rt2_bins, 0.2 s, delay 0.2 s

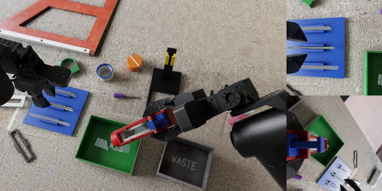R 334 16 173, -22 61 -77, 76 60 26, 52. L 362 378 82, 0 10 -99, -100 0 0, 28. Camera 157 -5 761, 40 10 -91, 25 -97 0

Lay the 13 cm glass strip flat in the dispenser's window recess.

0 125 136 132 112 120 131 166 128 128 128 128 128 128 188
